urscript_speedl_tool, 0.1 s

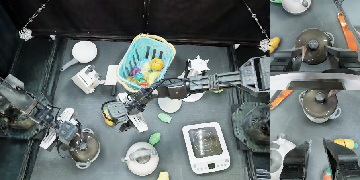R -56 787 241, -60 73 -33, -48 0 88, 20. L -200 809 194, 51 80 -30, -48 -3 -88, 42. Camera 917, 1 90 45, 100 -1 0

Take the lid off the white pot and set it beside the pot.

speedl(in_tool([0.000, -0.003, 0.002, -0.01, 0.04, 0.00]), a=5) # right
rq_move(175) # right
speedl(in_tool([0.000, 0.000, 0.000, 0.00, 0.00, 0.00]), a=5) # left
rq_move(91) # left
